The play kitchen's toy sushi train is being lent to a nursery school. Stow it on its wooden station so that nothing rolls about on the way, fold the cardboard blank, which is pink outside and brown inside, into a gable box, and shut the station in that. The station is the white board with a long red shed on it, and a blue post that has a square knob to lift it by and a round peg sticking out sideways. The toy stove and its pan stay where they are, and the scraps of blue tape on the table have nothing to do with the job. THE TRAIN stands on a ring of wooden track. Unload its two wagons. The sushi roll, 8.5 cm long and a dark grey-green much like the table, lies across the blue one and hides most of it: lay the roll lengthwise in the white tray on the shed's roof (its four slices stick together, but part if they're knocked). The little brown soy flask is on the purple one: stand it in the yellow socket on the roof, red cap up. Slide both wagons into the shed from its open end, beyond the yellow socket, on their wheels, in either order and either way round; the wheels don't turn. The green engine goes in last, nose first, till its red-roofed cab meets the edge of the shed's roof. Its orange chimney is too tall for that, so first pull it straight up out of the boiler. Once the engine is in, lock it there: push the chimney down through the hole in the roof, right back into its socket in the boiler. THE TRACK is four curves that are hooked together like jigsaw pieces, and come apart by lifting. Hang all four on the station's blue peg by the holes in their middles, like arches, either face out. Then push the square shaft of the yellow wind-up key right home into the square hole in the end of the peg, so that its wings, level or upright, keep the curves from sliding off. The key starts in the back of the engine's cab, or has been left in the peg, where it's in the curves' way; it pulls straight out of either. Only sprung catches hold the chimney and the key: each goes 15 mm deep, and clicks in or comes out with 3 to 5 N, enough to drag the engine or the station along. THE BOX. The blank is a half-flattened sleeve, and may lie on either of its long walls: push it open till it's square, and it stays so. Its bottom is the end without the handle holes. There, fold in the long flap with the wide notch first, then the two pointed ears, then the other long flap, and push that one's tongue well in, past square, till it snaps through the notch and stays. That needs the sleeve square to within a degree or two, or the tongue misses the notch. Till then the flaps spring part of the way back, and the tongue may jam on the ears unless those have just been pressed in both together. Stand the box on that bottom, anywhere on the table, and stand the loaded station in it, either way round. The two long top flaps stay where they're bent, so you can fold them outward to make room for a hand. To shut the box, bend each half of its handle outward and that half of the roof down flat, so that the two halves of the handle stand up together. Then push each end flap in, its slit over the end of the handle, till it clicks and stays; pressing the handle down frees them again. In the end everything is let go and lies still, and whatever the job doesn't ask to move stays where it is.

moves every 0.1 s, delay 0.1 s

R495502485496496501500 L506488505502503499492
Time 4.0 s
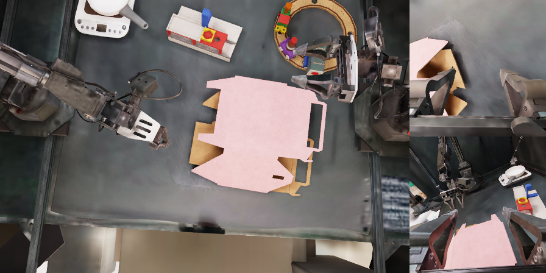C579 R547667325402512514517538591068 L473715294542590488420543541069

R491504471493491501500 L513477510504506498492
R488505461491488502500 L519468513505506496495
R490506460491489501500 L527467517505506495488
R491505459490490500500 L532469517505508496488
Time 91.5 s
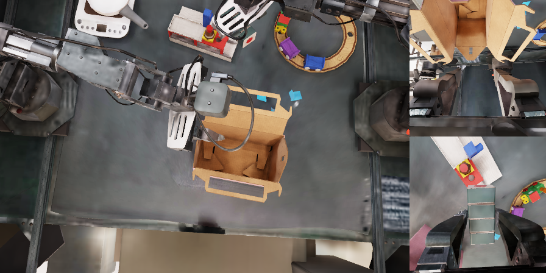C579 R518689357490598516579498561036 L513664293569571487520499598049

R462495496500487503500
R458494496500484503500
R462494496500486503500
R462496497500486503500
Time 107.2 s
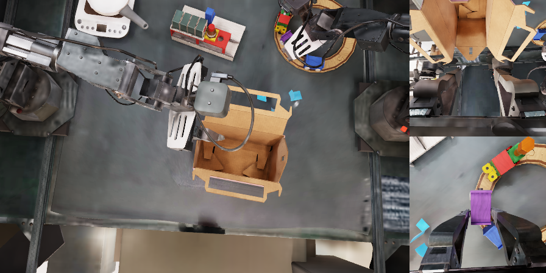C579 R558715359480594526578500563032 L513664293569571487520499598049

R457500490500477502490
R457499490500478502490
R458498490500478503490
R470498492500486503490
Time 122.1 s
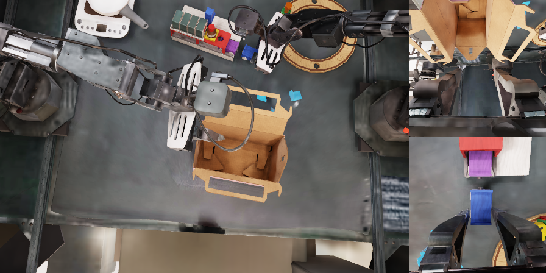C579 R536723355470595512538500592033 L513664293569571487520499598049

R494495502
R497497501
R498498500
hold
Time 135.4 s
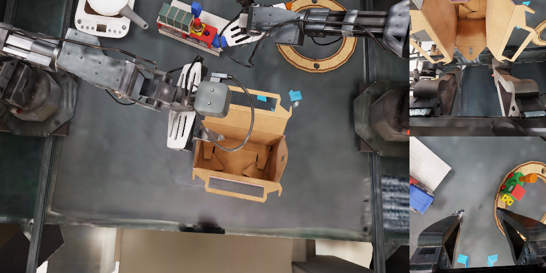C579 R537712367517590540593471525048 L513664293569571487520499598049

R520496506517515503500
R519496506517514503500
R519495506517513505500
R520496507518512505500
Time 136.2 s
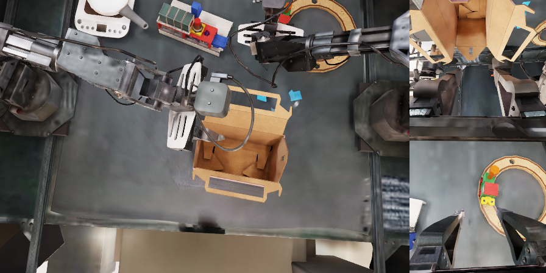C579 R548711370525572565597486478048 L513664293569571487520499598049

R514497505511505505500
R511500505507502501500
R509503505505501500500
R509505505505501500500
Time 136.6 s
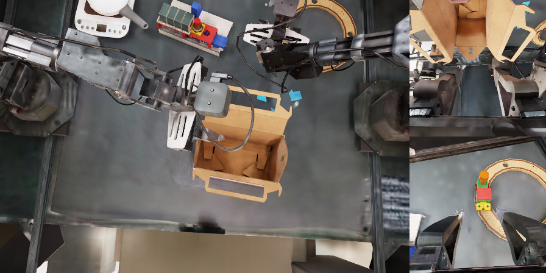C579 R551711371525566571595497470048 L513664293569571487520499598049

R510507505504501500500
R510509504504501499500
R510510504504502499500
R508507504503501498500
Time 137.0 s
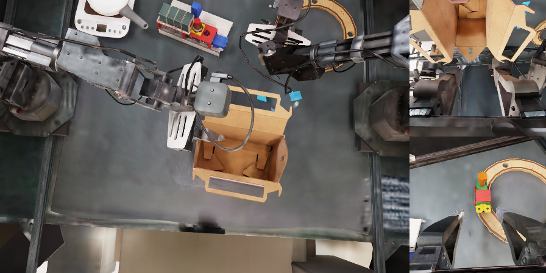C579 R552713372524563574594502467048 L513664293569571487520499598049

R508505503501500497500
R507504502501500496500
R507503502501500497500
R507503501501500497500
R507503502501500497500
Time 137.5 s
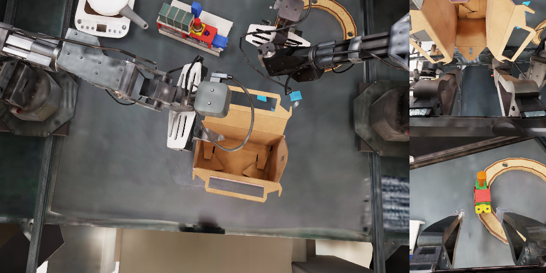C579 R553714372524563574594503467048 L513664293569571487520499598049

R506502502
R504501501
R503501501
hold
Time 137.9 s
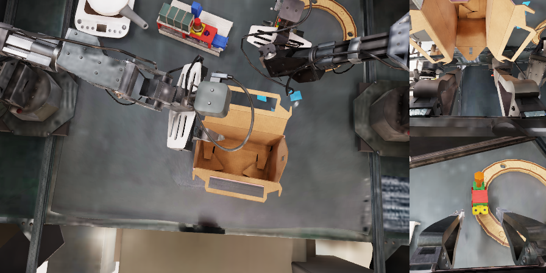C579 R554714372525562575594501467048 L513664293569571487520499598049

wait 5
R501505510 L492498502494493500500
R504512520500501501500 L483498505489487500500
R505514523 L478500510487484502500
R506515519 L477504513488484504500
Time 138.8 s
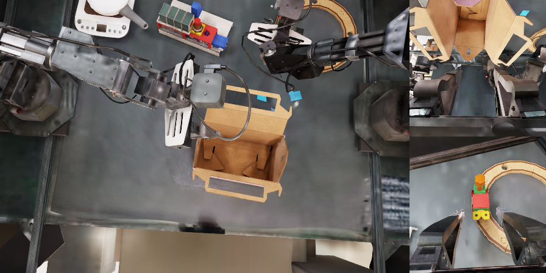C579 R555717376525562575594501467048 L510664295570571488509508599049

R505511511499500499500 L479508516488483506500
R502507505 L481509518487483507500
R501503502 L486510522487482507500
L489511524487481507500
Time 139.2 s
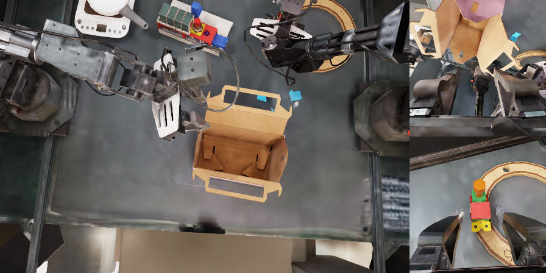C579 R557720380526562574594501466048 L503666299567574491487524596049

L493514525488481507496
L495518524488482508500
R500500500500500499460 L498514525488481507500
R501500500500500499460 L501511524487481506500
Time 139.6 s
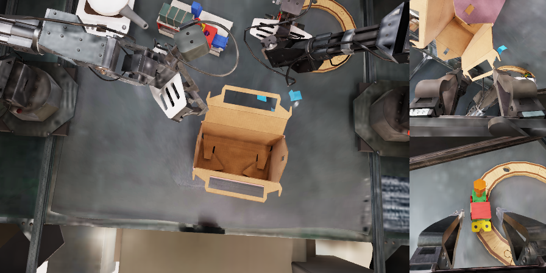C579 R557720380526562574594501466041 L501670307562578494463537585046

R498488500500500500466 L501512524488481506500
R495477501500500501474 L502511524488481506500
R493466500499500503474 L503511524488480506500
R490459499498499505474 L502511525488480505500
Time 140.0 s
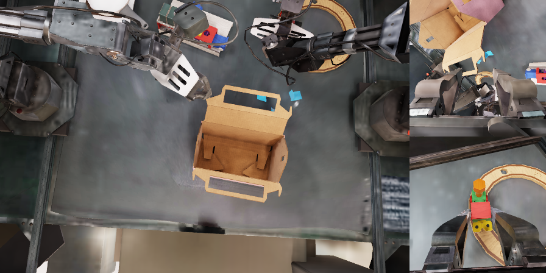C579 R557718380527562573594498467027 L501674315557582496441545567046

R490470496493493505490 L501511525488481505495
R490484492489488505490 L502510525489481505495
R488493490487485505490 L502511525489480506500
R488495489487483505490 L502512524489481506500
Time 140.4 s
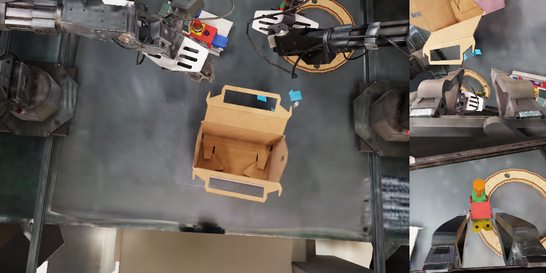C579 R554710378518570569597498477027 L502677323553585497424549543042

R488495489488482505490 L501512524489481505500
R488495489490482505490 L501511525489481505500
R487495489491482506490 L501511524489481505500
R486495488492481506490 L501511524490480505500
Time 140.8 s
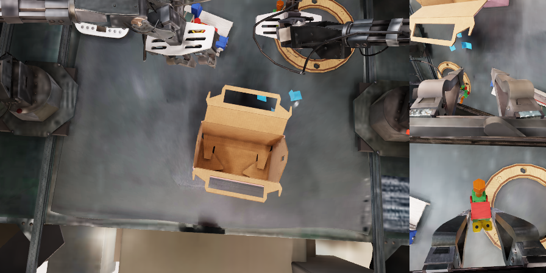C579 R551710374501579561600499500027 L502681330548588497413548516042

R486495488493480507490 L501511524490480505495
R485494488495480507490 L501510524490480505495
R485494488496480508490 L500510524490481504500
R485494488497480508490 L500511524490480505500
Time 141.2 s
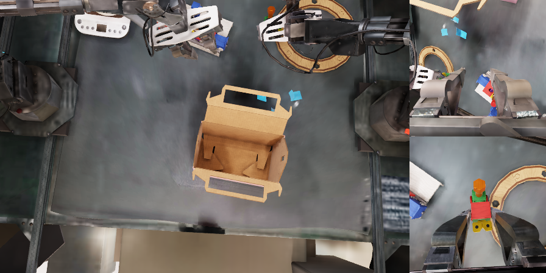C579 R547710371482584552597505525027 L503684338543590498410542488038

R485493488499479509490 L500511525490480505500
R484493488500479509490 L501511525490480505500
R484493488502480509490 L501510524490480504500
R484493488503481509490 L502510524490480504500
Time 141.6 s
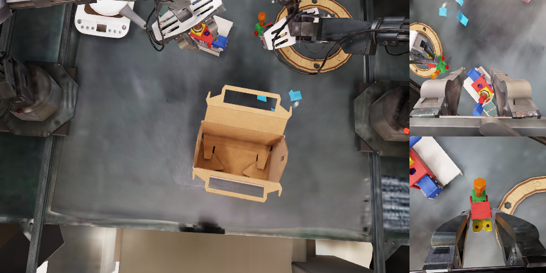C579 R543710366464582544586511550027 L503688345538592497415534461037

R483493487505480509490 L504511523490480505500
R483492488507479509490 L506510522491480505500
R484495487507481509490 L507509520491480505500
R485498487506483510490 L509508519491481505500
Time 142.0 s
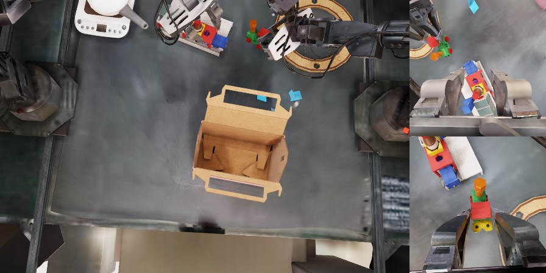C579 R539709362448576538569512572027 L505691353534594495426523437037

R484497485508482509490 L513507518491480505500
R483497484511481509490 L514507516490480506500
R482499486512483509490 L518506514491480505500
R482501487511487509490 L520505513491480504500
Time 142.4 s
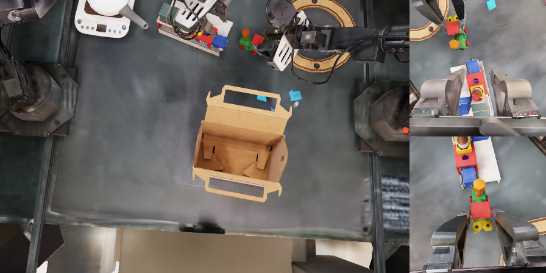C579 R534709358434567533549505587027 L511694358529595493444511418037

R482506493506492507490 L521509506494486502500
R483508497502497505490 L520511501497492501500
R485508501501499503490 L518512497498495500500
R486503502501500503490 L514508497
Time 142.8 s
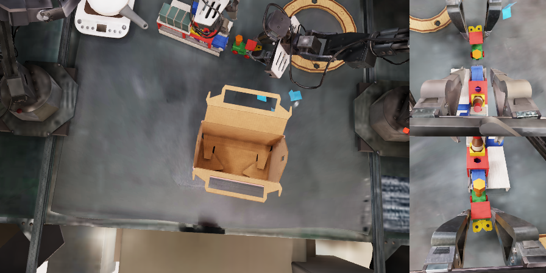C579 R531713356428562531540500592027 L518697360528596491459504409037

R489499500 L510508495
R492496499500500503490 L507508496499500501500
R493496499 L505508497
R495496499500500502490 L504508496
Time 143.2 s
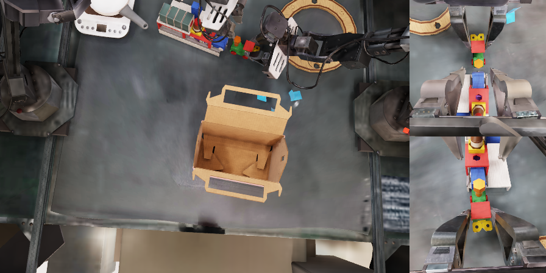C579 R530715357428562532541500591027 L521701360527596491460503408037

R495497499499500501490 L503506496
R496497500 L504506495
R496498500 L503507496500501501500
R496496500 L502506495
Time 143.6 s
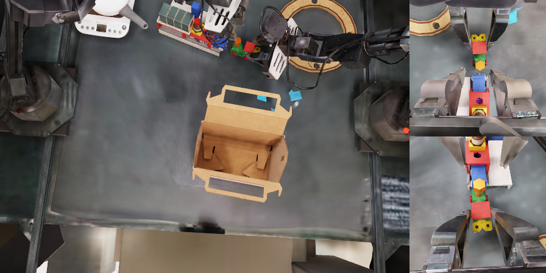C579 R531716356429563531540500592027 L522704360527596491460503408037

R496496500 L501502496
R495496500 L501499497
R495496500 L501499498
R496496500 L501499498
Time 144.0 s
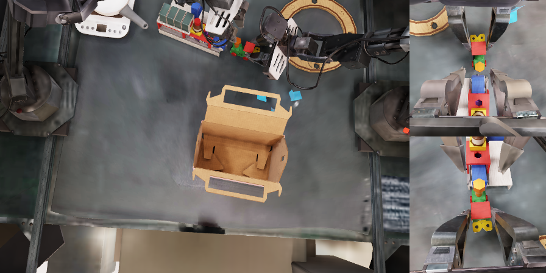C579 R530716356429563531540500592027 L522705359526596491460502408037

R496497500 L501499497
R497498500 L500498497
R498499500 L500498498
R498498500
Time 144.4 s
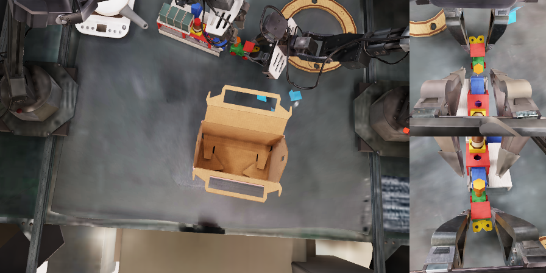C579 R530715356428562531540501591027 L523705359526596491459502409037

R498499500
L500498501
R498499500
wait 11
L501509499500497500500
L503518499500495499500
L502524498500495500500
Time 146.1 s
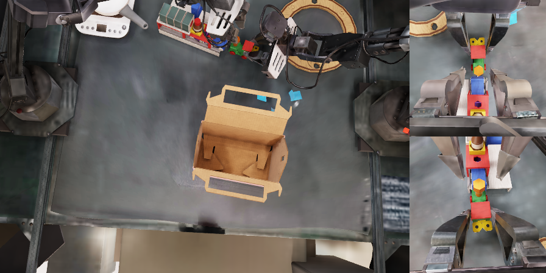C579 R530715357428561531541501591027 L523705359527596491462503408037

L500527496500496501500
L498525495
L496522496499500503500
L496517497499501504500
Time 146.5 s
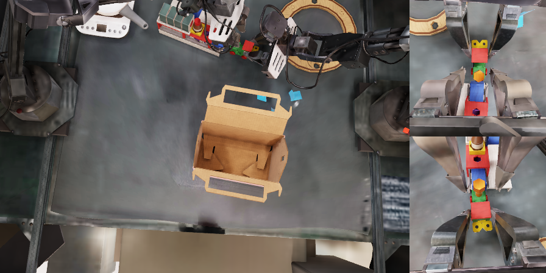C579 R530715357428561531541501591027 L524710359530595493466504406037

L496514498499501503500
L499509499
L501505500500501501500
L501505499500501501463
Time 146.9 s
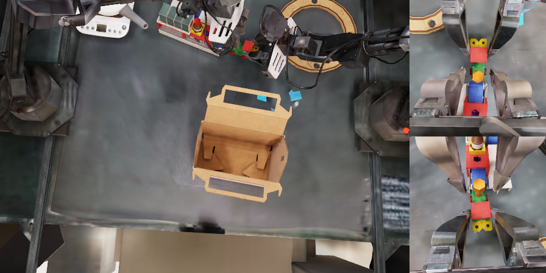C579 R530715357428562531541501591027 L524711358528596493466503406037

L501506499500501501463
L500507499500501501478
L499508500500501501486
L500507498500501501486
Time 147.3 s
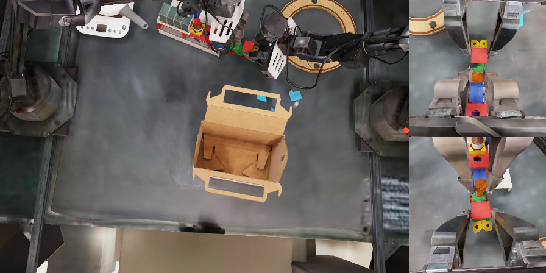C579 R530715357428562531541501591027 L525711358529596493466503406015

L499508499500501501486
L499499499
L499490499
L498486499
L499485499
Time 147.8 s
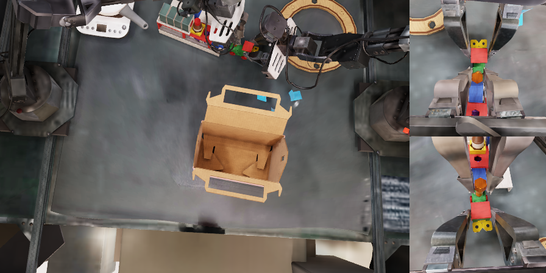C579 R529715356428561531540501591027 L524710358528596492465503406015

R502500501 L499482499
R502501501 L499480499
R503502501 L501476500
R503502501 L502474501
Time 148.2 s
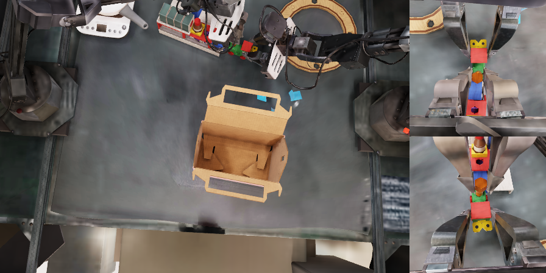C579 R529714356427561531540501592027 L524709358526596492465502406015

R503502501 L502476501
R502500501 L501483501
L501488501
L501488501
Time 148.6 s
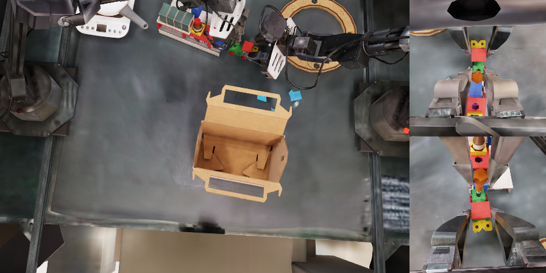C579 R529715356428562531540501592027 L524706358526596492465502407015

L501488501
L501491500
L501494500
hold
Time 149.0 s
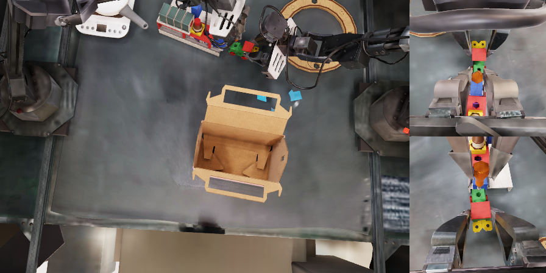C579 R530715356428562531540501591027 L524703358528596493465503406015

hold
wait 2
L493487504499500501490
L486475506499501502490
L485475508
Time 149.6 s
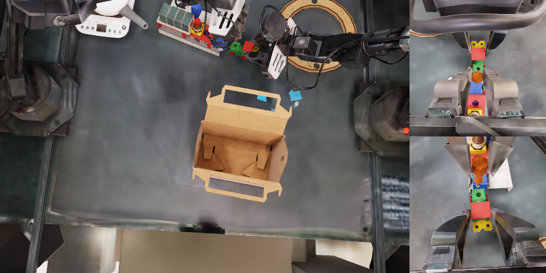C579 R530715356428562531540501591027 L523700358527596492465502407015

R501501501500501499490 L482476511501506501490
R502503500499502498490 L479477513502511502490
R495502501497504496490 L477479513502517502490
R486499500496505495490 L477483513502519502490
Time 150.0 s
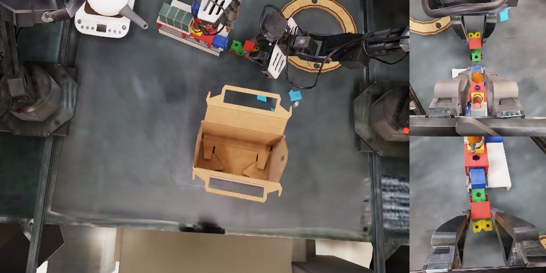C579 R530716357429563532543502590027 L517691360524597491454503411015

R480496501497503497490 L475491512501521503490
R480497500 L474496512500521503490
R484500503 L474499513500521502490
R486500505500500500490 L474498513500521501490
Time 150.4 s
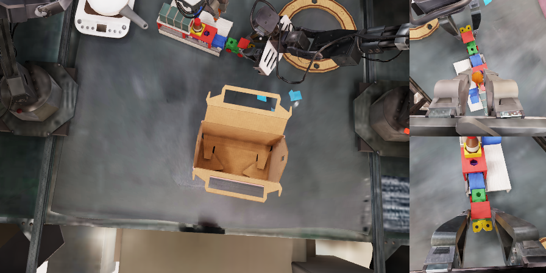C579 R526714358433566533547503588027 L509687363519597487431503427015

R485500503 L473501512500520502490
R484501501500499500490 L472504512499520502490
R485502502 L472505511499521502490
R485501504500499500490 L471505512498521501490
